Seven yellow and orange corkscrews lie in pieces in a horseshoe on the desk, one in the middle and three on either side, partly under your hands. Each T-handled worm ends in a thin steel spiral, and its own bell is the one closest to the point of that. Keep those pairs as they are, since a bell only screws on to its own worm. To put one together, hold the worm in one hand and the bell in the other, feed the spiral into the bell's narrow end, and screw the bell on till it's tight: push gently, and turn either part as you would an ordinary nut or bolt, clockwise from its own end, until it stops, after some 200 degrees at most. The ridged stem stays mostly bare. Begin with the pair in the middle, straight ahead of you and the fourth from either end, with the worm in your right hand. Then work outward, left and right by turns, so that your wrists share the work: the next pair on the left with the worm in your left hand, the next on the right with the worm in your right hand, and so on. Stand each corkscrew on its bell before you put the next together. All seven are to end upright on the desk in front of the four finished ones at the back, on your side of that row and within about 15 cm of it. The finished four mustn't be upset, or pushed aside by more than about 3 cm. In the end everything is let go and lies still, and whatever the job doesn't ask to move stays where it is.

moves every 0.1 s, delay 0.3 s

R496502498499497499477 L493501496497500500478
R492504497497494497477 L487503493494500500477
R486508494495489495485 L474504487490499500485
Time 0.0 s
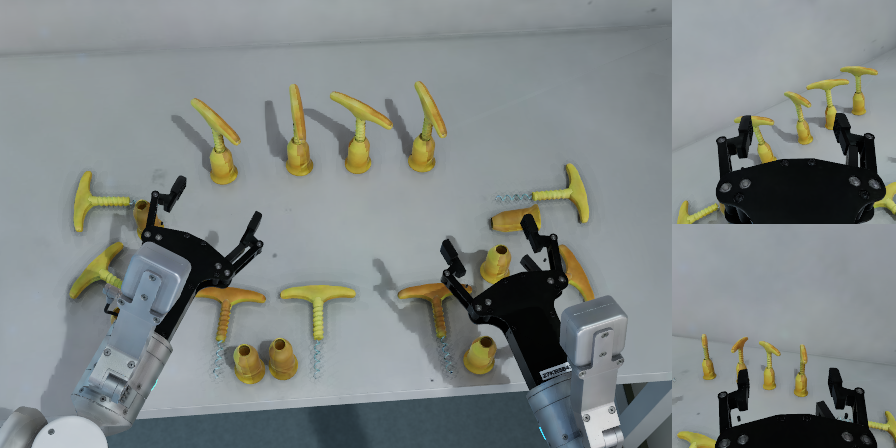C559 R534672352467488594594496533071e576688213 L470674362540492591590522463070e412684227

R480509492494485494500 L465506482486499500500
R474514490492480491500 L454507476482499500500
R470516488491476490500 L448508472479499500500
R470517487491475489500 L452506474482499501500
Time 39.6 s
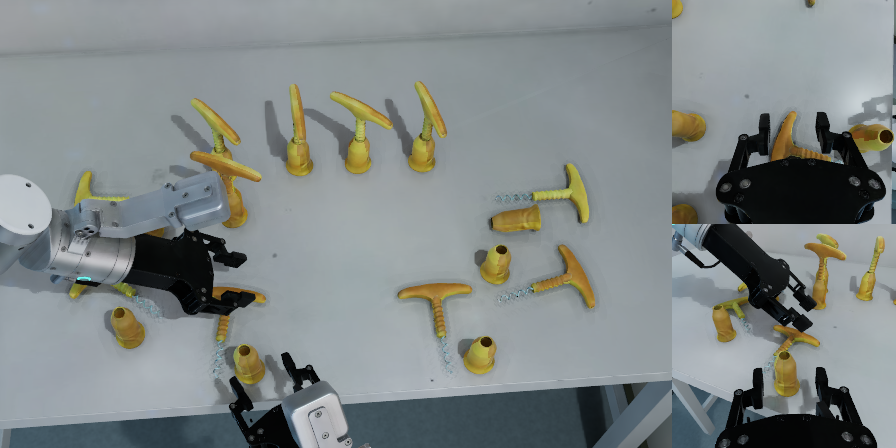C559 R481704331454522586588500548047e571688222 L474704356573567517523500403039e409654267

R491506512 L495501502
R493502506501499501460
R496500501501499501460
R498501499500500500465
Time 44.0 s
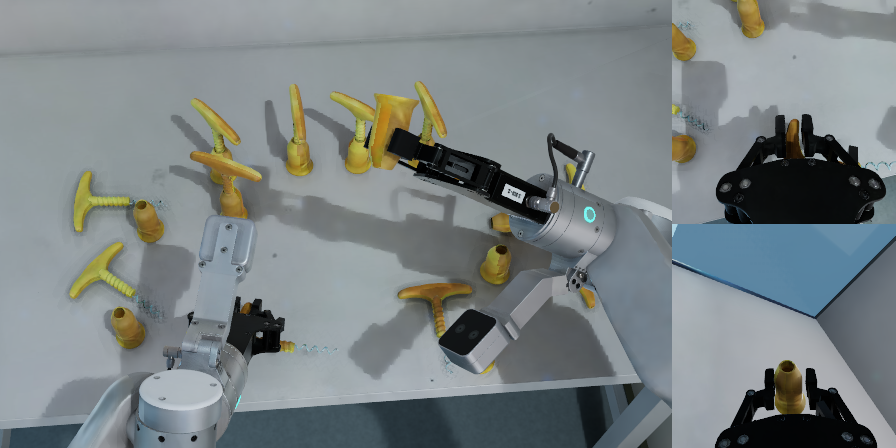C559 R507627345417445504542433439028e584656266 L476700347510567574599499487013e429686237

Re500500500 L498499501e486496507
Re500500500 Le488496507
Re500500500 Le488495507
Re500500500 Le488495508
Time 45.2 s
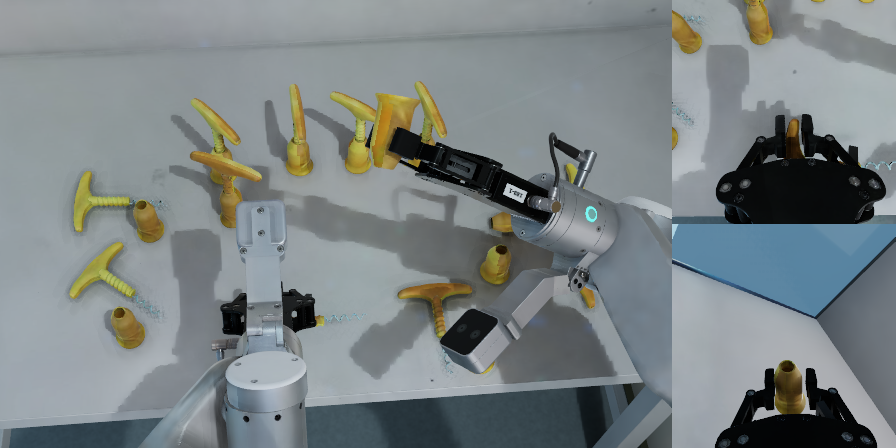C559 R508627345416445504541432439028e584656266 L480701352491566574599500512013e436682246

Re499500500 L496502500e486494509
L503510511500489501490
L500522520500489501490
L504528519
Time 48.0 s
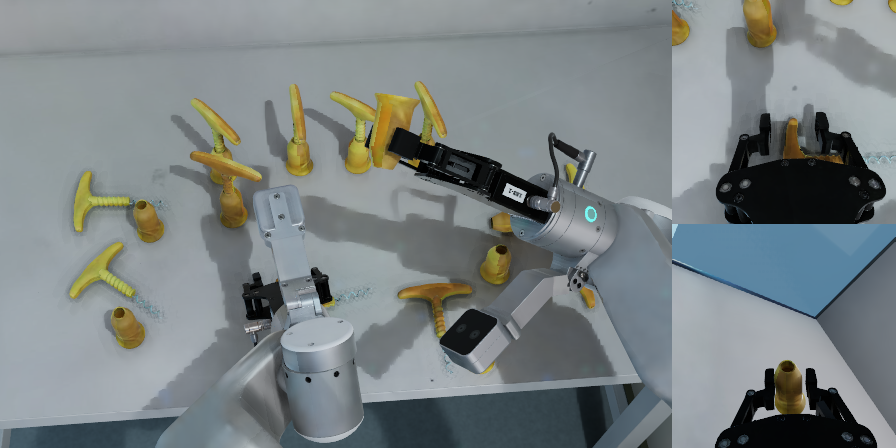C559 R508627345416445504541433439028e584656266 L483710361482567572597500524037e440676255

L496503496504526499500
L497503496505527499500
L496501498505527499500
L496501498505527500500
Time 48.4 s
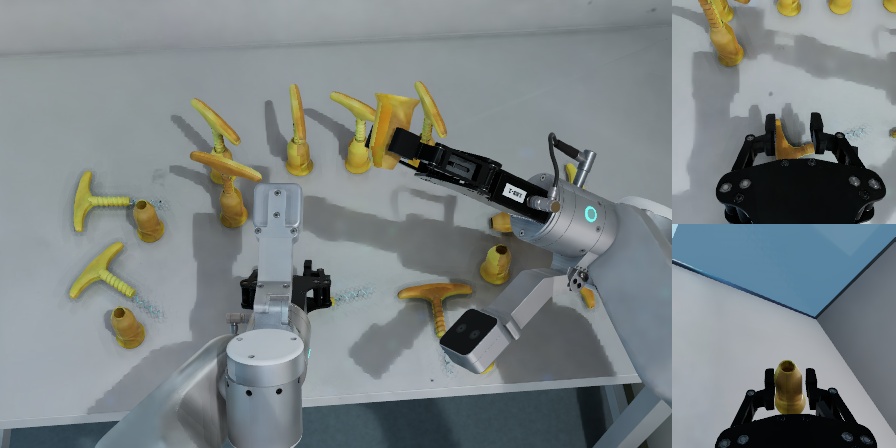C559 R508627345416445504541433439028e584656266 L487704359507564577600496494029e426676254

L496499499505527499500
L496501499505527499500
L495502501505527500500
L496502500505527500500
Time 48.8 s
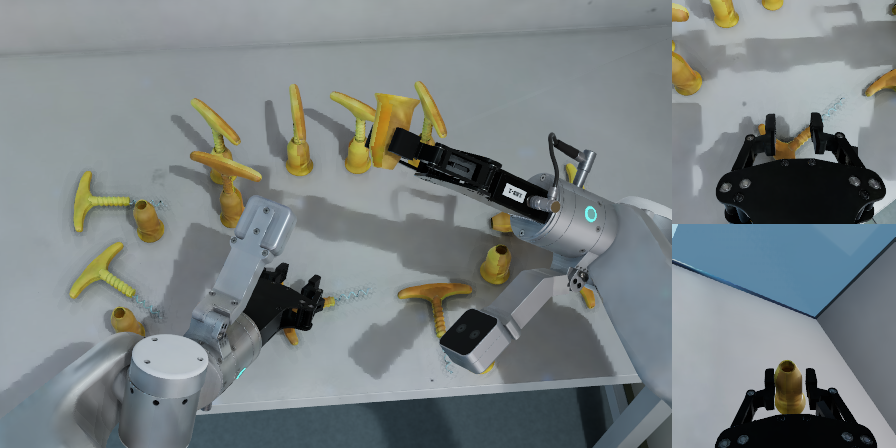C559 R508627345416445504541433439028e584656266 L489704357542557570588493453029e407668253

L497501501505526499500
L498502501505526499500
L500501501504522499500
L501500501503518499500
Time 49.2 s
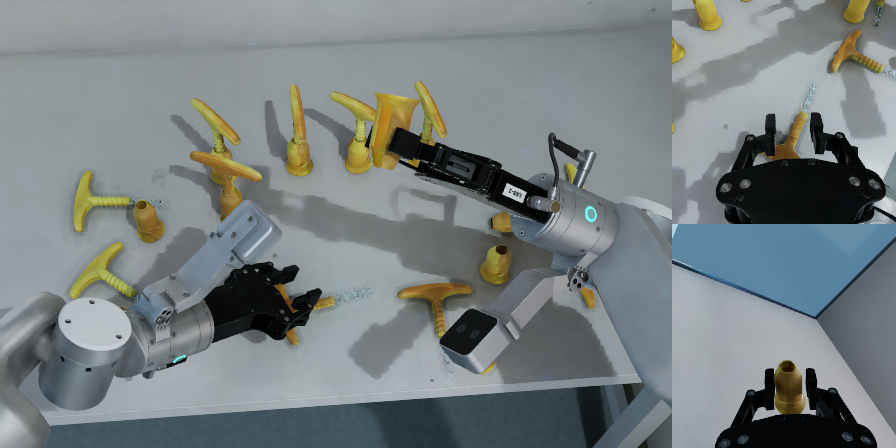C559 R508627345416445504541433439028e584656266 L490705355570551550560496420029e400658257

L502500501503513499500
L501501502502508500500
L501501501501504500500
L501500502
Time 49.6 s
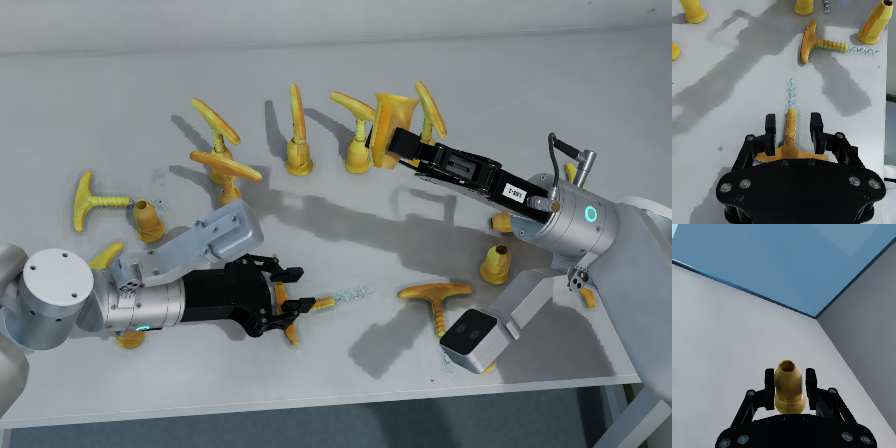C559 R508627345416445504541433439028e584656266 L490705354583547528533499405029e404654264

hold
hold
hold
hold
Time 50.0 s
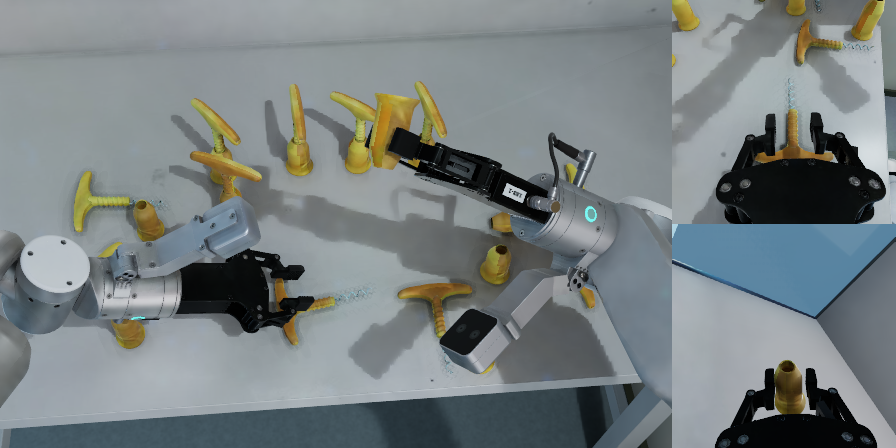C559 R508627345416445504541433439028e584656266 L490705354585547525528500404029e407653266

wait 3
L503505500
L505509501500501500500
L509516501500502500500
L511521501500503500500
L508519500
L504515500
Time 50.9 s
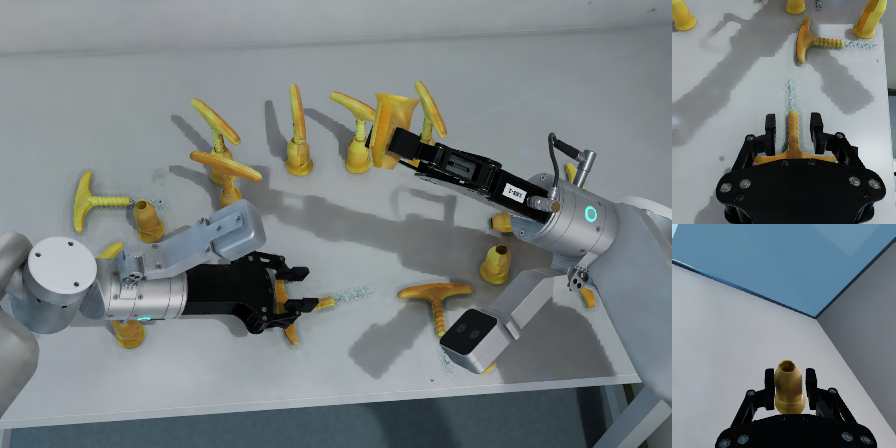C559 R508627345416445504541433439028e584656266 L491707355585547524526501404029e409654267

L501511500
L501509499
L500505499499500500471
L500503499499500500471
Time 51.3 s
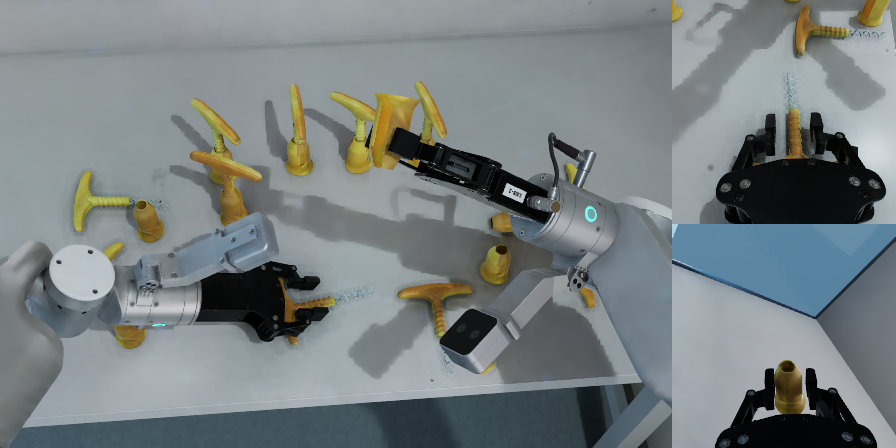C559 R508627345416445504541433439028e584656266 L494714355586547522524501403029e415655269

L500501500500500500483
L500501500500500500491
L500501500500500500491
L500501500500500500491
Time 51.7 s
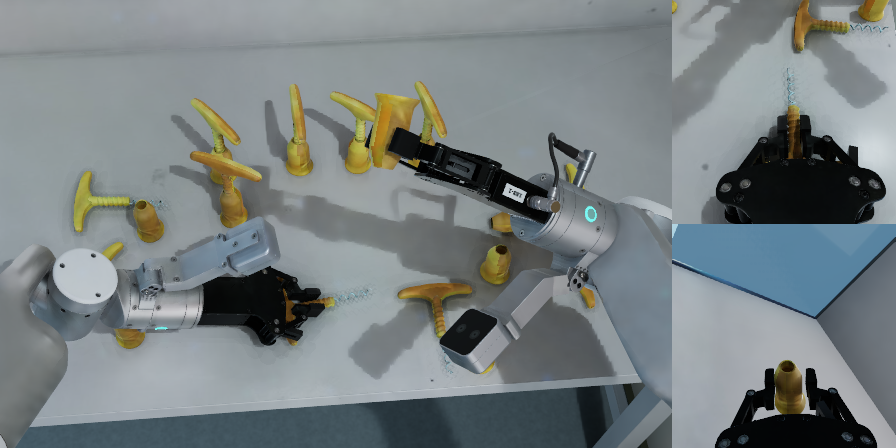C559 R508627345416445504541433439028e584656266 L494715355586547522524501403010e417656269

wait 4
L499493500
L499485500
L496468498498500498491
L494456495497500495491
L485448484492500486491
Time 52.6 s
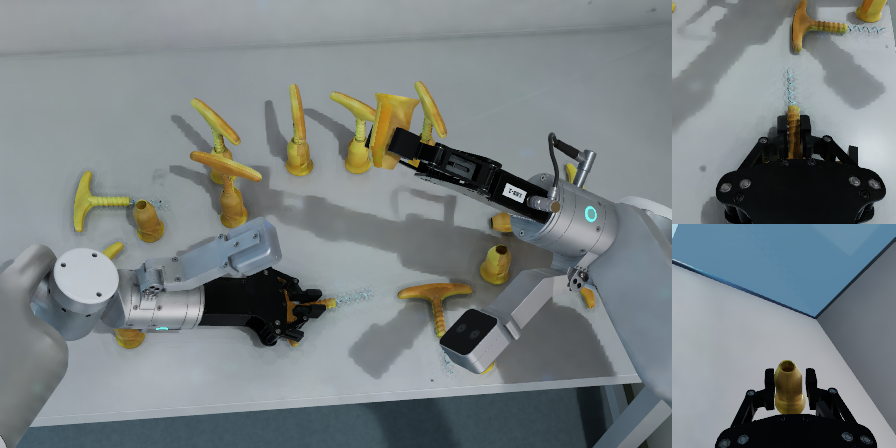C559 R508627345416445504541433439028e584656266 L494714355586547521524500403010e415655269

Re496504499 L478445473486501479491
Re496504499 L472451472484501477491
L475453473483501477491
L479460476483501477491
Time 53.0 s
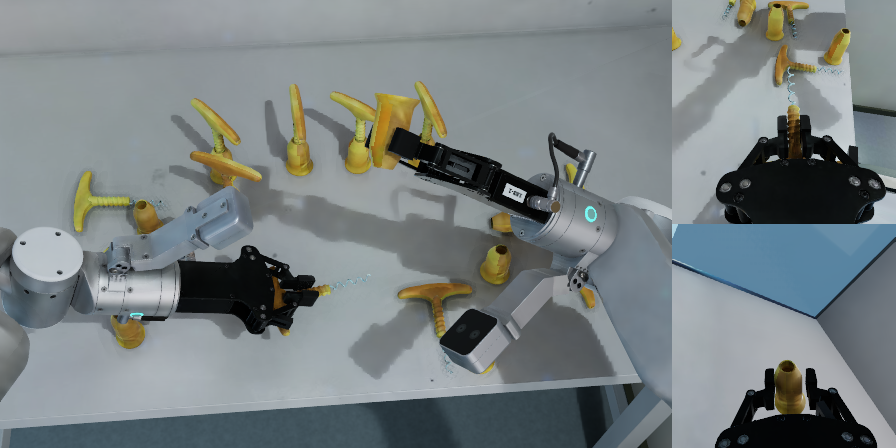C559 R507627345416446504541432439028e584656266 L491696349592536515522486403010e406653265

L481465479483501476491
R493500500 L484472483482501476491
R486500501 L486475485483502476491
R471500499 L488478487483502476491
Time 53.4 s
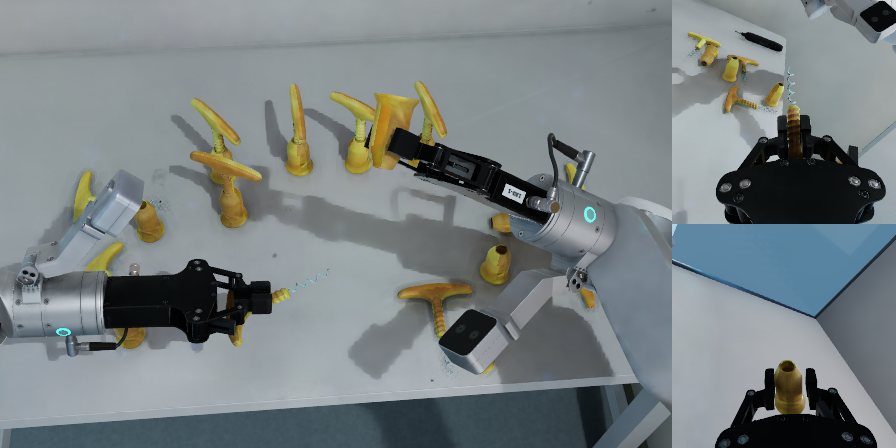C559 R507627345417445504542432439028e583657266 L482678338600505508509457410010e398656258

R461500499 L491480489482501476491
R449499498 L492481489482501476491
R442500498 L492481487483502475491
R446500498 L491481488483502475491
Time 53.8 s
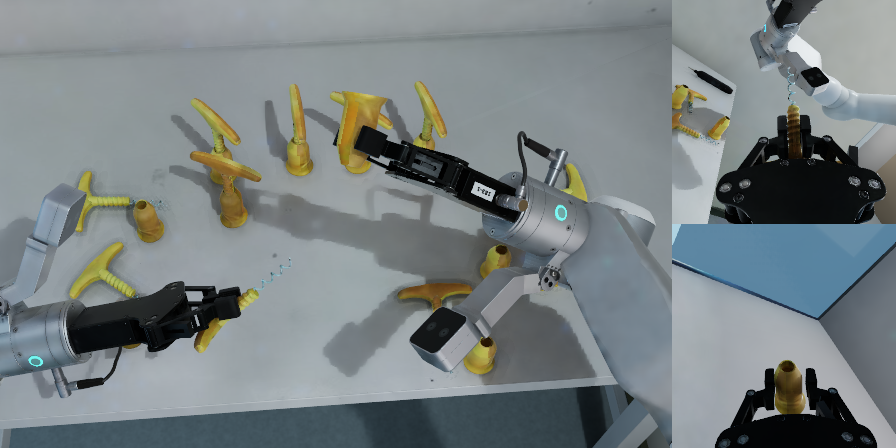C559 R499627345416446504541432439028e579658267 L477667332596472509488435425010e398662252

R454500499 L491482488482502476491
R468500500 L491482488482502476491
R477500499 L491482487483502476491
R489501501 L491482488483502476491e507521466
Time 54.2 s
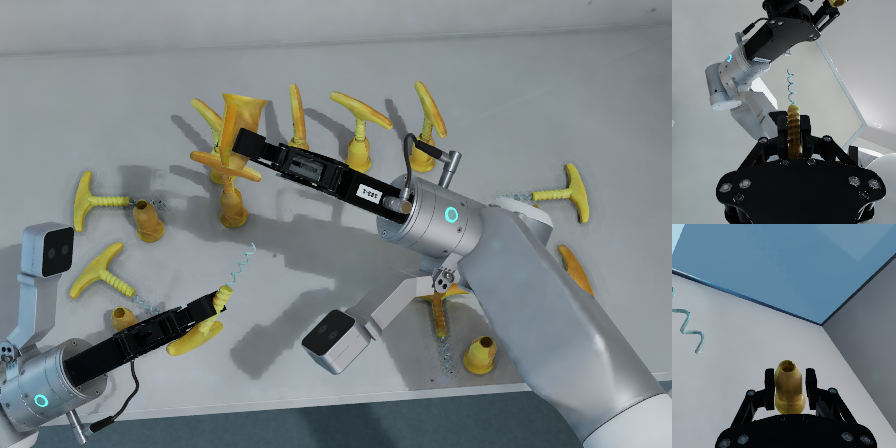C559 R476627345416445504541433439028e567659271 L472658327577440520457427446010e399670243

R496500500 L491482488483502476491e510521464
L491482491485501479491
L494483495488502483491
L498483503494501490491
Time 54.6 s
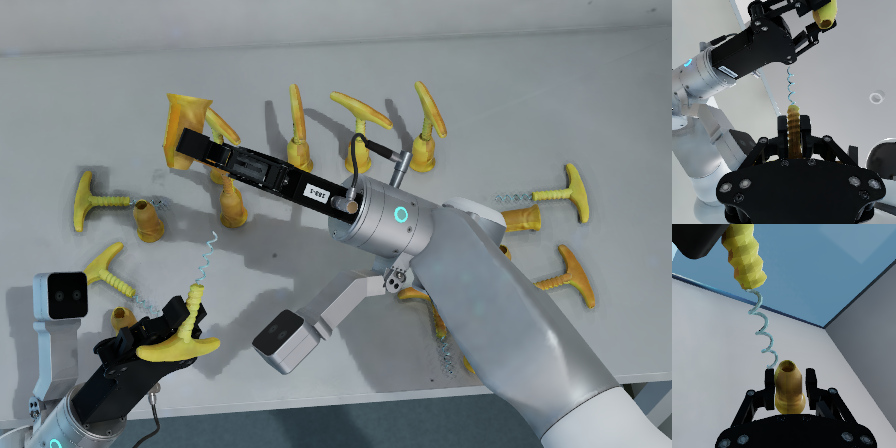C559 R470627345416445504541432439028e562659272 L469652323557425534435434464010e400676233

L502485510498500496491e513508499
L501489508e511506500
L499494502
L499498500
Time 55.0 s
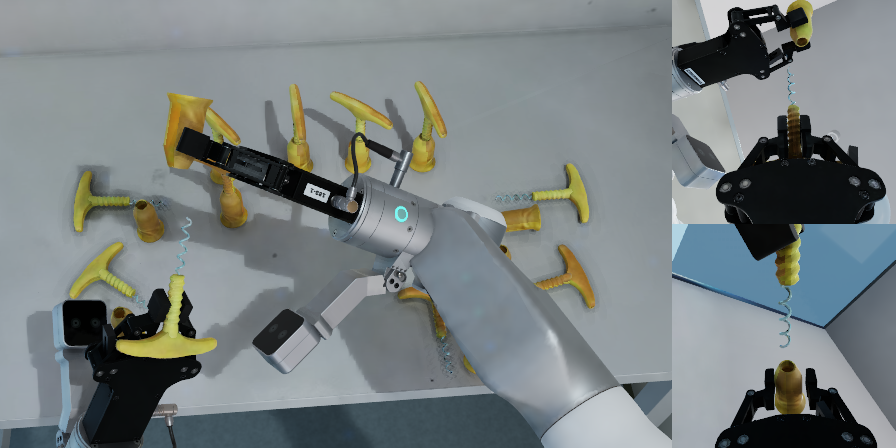C559 R470627345416445504541432439028e562659272 L468646323543421544422443474010e402680226

L499498500
L499498500
hold
hold
hold
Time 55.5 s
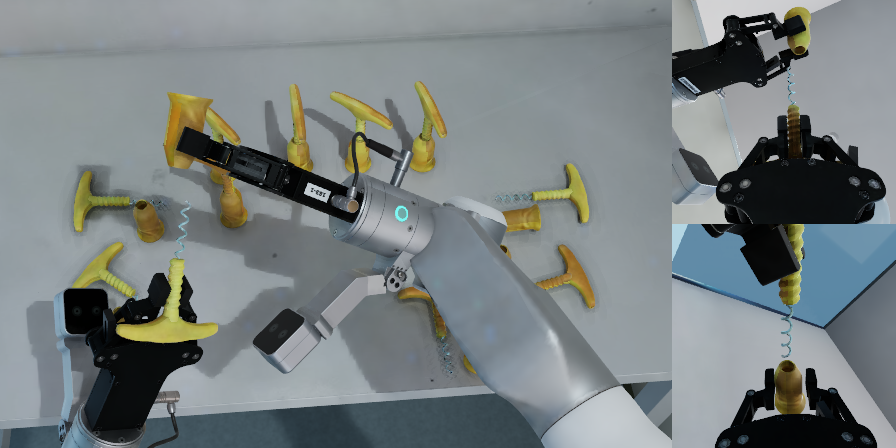C559 R470627345416445504541432439028e562659272 L468644324542421544421444474010e405681226

hold
L499497502
L499495503501501500491
L498494503
L497495504
L497496504e505503499
L498495503e506504499
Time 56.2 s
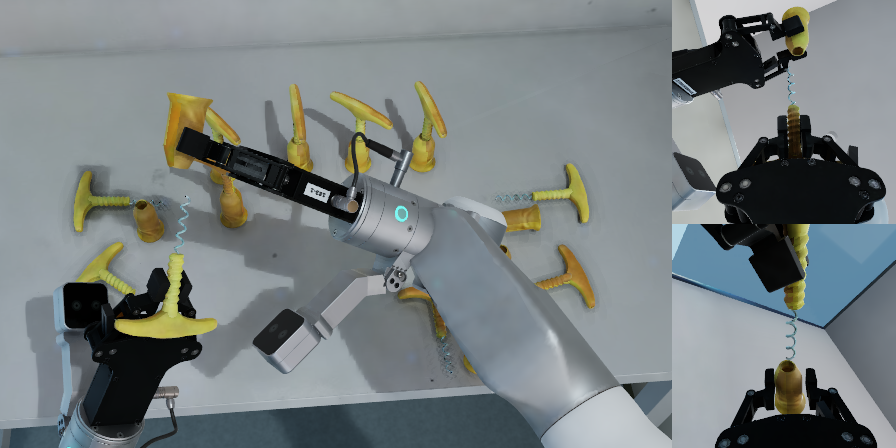C559 R470627345416445504541432439028e562659272 L467643325542420543421444474010e405681226

L498495503501500500491
L498496502
L499496504
L500496506
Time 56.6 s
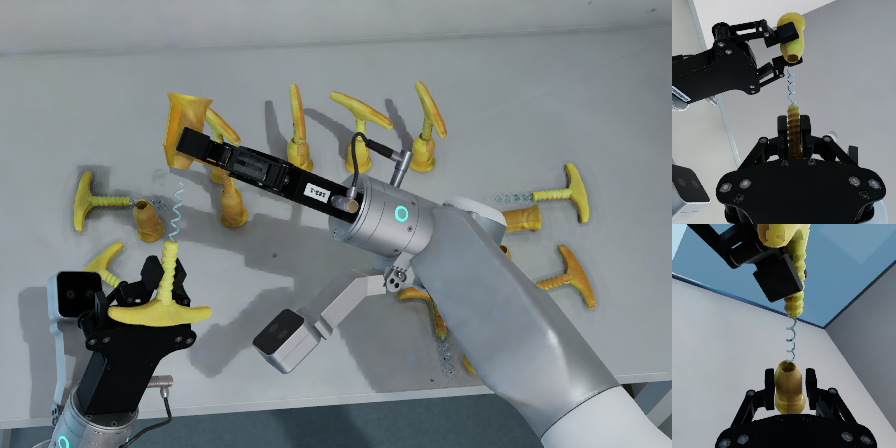C559 R470627345416445504541432439028e562659272 L467641326542420543421444474010e406681227

L500496505
L500496505e509504501
L501496506e510505501
L500497505
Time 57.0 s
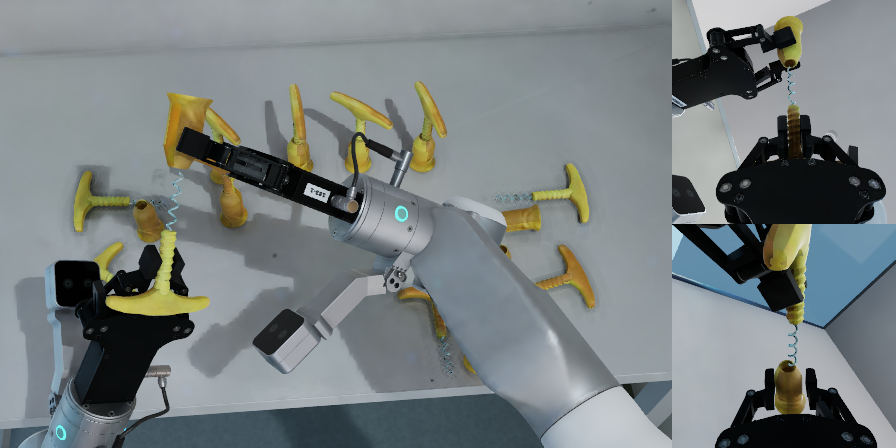C559 R470627345416445504541432439028e562659272 L466639328543420542421444474010e406681228

L501497506
L501496507
L501496505
L501497505e509504502
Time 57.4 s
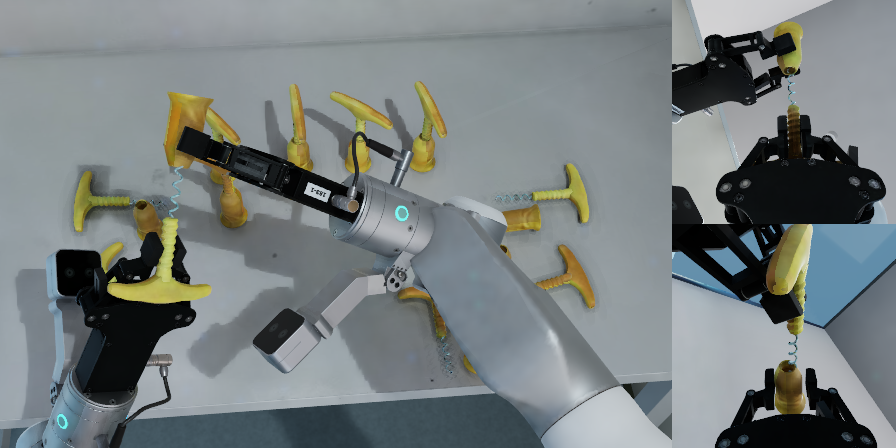C559 R470626345416445504541433439028e562659272 L467638330543420542421444474010e409682229

L501496506e510504502
L500497506
L501497505
L501496506
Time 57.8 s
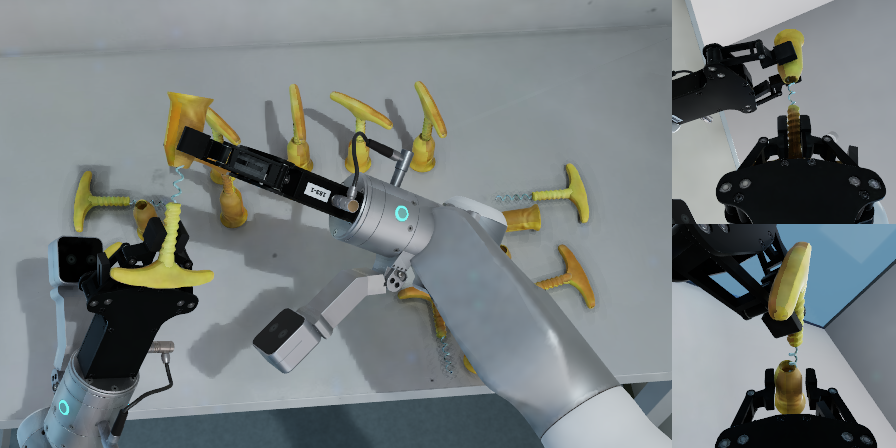C559 R470626345416445504541433439028e562659272 L467636332543420542421444474010e410683230

L501496506
L501496506e509503503
L501496506e511504502
L500497504
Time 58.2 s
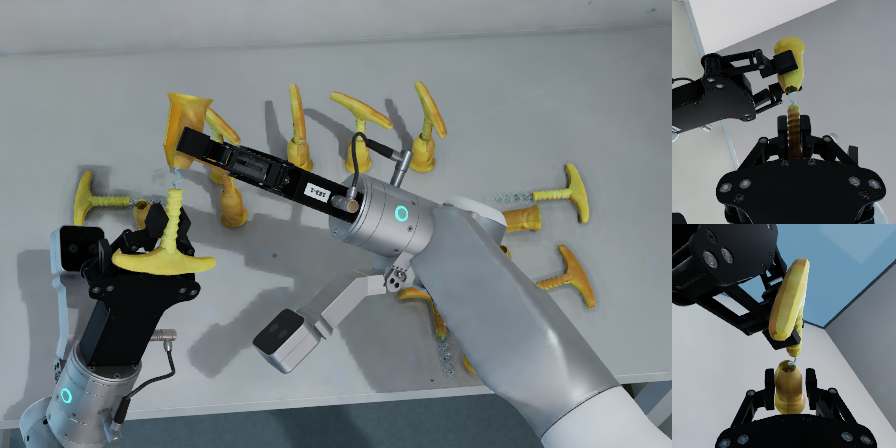C559 R470627345416445504541433439028e562659272 L468635334543420542421444474010e412683232

L501497504
L501497504
L501496505
L501497505
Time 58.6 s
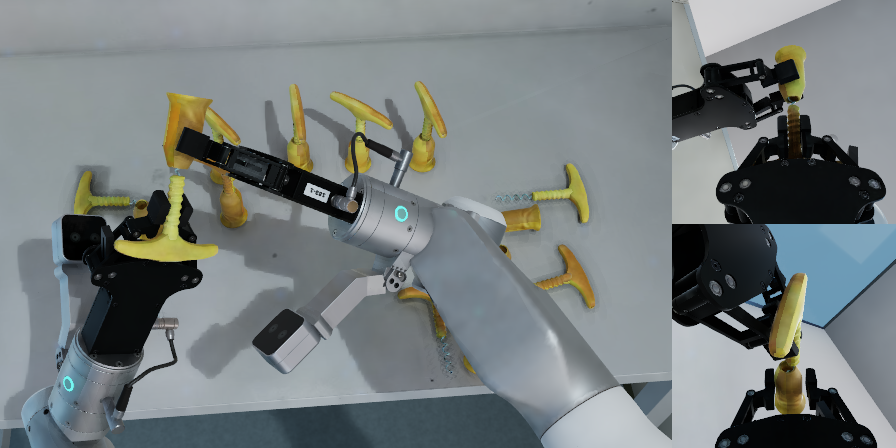C559 R470626345416445504542433439028e562659272 L468633336543420542421444474010e415684233

L500500500
R498502498 L500500500
R498502498
L500499500
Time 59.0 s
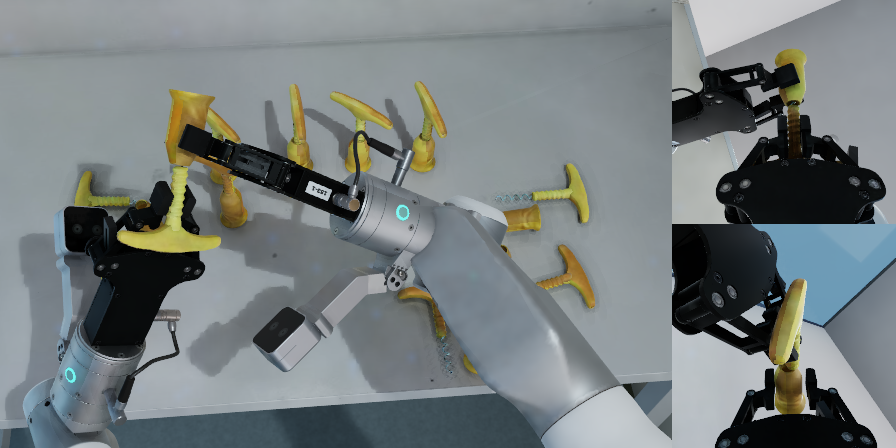C559 R471626345417445504541433439028e562659272 L469633337543420542421444474010e415684234

L499499499
L499499498
hold
hold
L500499500502496506491
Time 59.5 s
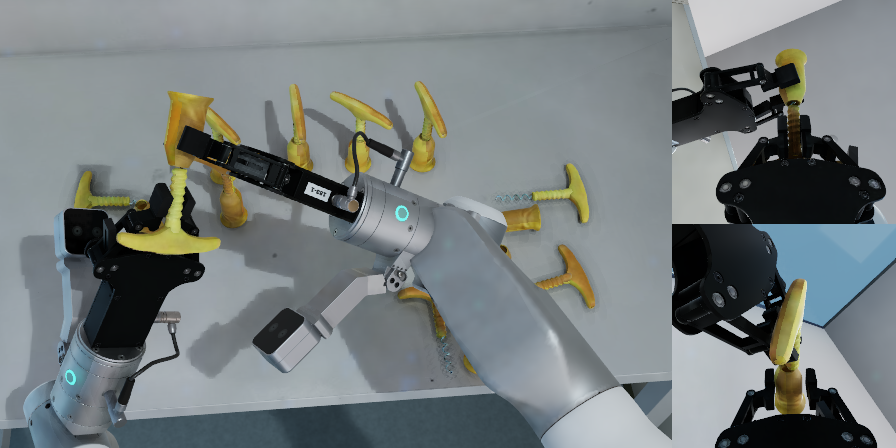C559 R470626345417445504542433439028e562659272 L468633336542420542421444474010e415684233

L499499500503491512491
L499499499503489514491
L499499499503489514491
L499499499503490514491
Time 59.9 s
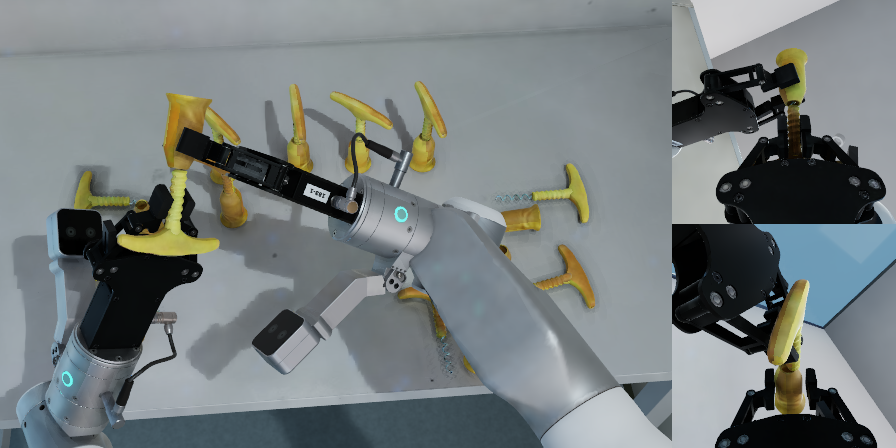C559 R470626345416445504542433439028e562659272 L469633336545422543426440470010e414683232

L499498499503490514491
L499498499504490514491
L499498499504490514491
L500498499503490514491
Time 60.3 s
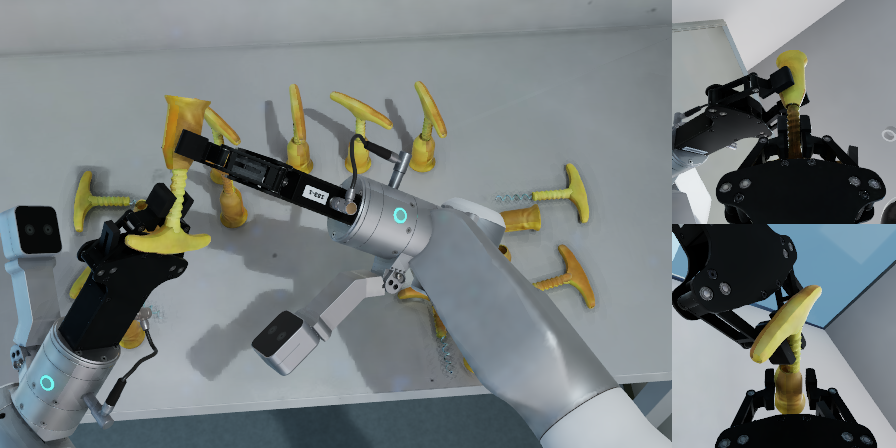C559 R470627344416445504541432439028e562659272 L468633337553431548446428457010e408682229

L500498499503489513491e493498490
L500498499504489513491e494498491
L500498499503490513491
L499498499503490514491
